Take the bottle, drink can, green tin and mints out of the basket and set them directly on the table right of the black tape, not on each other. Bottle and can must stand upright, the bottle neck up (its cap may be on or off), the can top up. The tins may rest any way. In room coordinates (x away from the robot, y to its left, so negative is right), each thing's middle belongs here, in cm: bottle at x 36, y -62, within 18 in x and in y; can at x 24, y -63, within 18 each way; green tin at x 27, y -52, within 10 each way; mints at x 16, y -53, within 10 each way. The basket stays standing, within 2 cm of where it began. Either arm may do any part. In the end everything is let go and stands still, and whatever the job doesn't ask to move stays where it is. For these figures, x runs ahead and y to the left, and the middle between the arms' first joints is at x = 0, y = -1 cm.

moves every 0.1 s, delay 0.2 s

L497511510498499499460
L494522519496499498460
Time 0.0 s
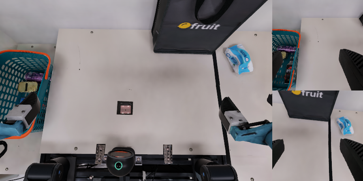C575 R571599274501565576599491506094 L428598275503561580600499498094

L494528527494499498473
L493530530494500497492
L490530530494500496500
L485530527494500496500
L484530526494501496500
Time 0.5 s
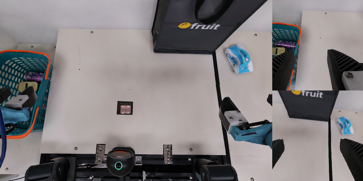C575 R571599274501565576599491506094 L425608282501567574600496501053

L483530524494501495500
L481531523494501495500
L479531520494501494500
L478531519494502494500
L477532517494502493500
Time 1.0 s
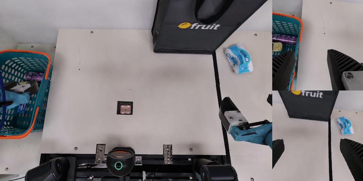C575 R571599274501565576599491506094 L417622291506576565600491502053

L477532515495502493500
L477532513496503493500
L477532512496503493500
L477533511496503493500
L477533510496503492500
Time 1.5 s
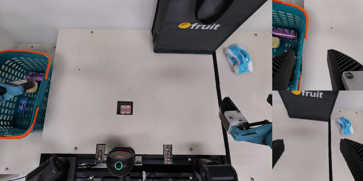C575 R571599274501565576599491506094 L407636296515581557598481501053

L477532509497503492500
L477531508498503492500
L479531507498503492500
L479531506498504492500
L482533505498504492500
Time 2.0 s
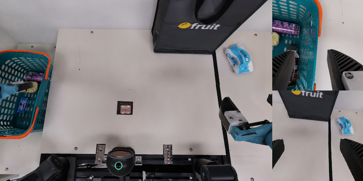C575 R571599274501565576599491506094 L397652299525583550596471499053

L484534503499504491500
L487535502499504491500
L488535502499504491500
L489535502499504491500
L490535501500504491500
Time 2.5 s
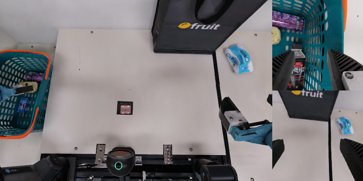C575 R571599274501565576599491506094 L388668299536582545592461497053

L492533500500504491500
L494530500500503492500
L495526500501503493500
L496523501501503494500
L497518501501502494500
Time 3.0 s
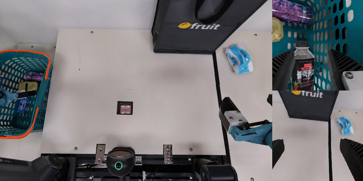C575 R571599274501565576599491506094 L384683298546579541588452494053

L498515501501502495500
L499512501501501495500
L500510501502501495500
L501508501502501496500
L502504501502501496500
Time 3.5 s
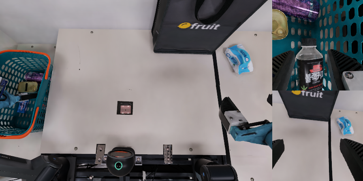C575 R571599274501565576599491506094 L381692297551577539585448493053

L502503502501501497500
L501503502501501497500
L501504501501501496500
L501505500501501496500
L502503500501501497500
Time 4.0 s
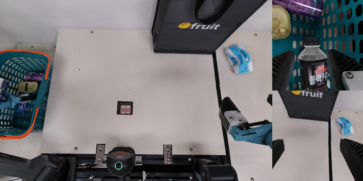C575 R571599274501565576599491506094 L381696297552576539584446492053

L503500501502501497500
L503498502
L503497502
L503497502
L503497502
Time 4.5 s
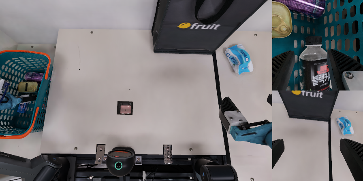C575 R571599274501565576599491506094 L380697297553575538583445492053

L503497501
L502498501
hold
hold
hold
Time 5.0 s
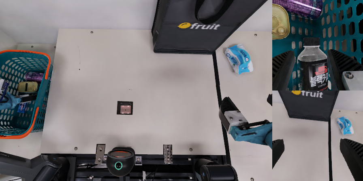C575 R571599274501565576599491506094 L381697297555574539582444491053

hold
L507512505
L515524510499500501500
L517529511
L517528511
L515525510
L512520508
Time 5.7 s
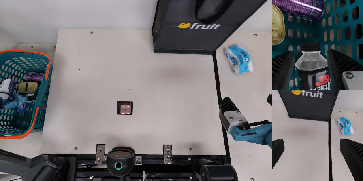C575 R571599274501565576599491506094 L385702300556573539582443491053

L510517506
L508513504
L506511503
L504508501
L503506500
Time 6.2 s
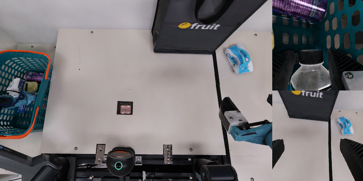C575 R571599274501565576599491506094 L389708303555573540582443491053

L503504499
L503504499
L502503499499500501492
L501502499500500501492
L500501500500500501460
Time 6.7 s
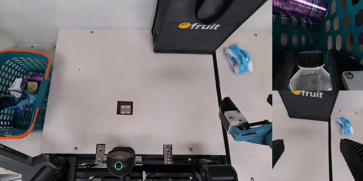C575 R571599274501565576599491506094 L390710303555574539582444491053

L500500500500500500460
L499499500500500500463
L499499500500500500463
L499500500500500500463
L496489500
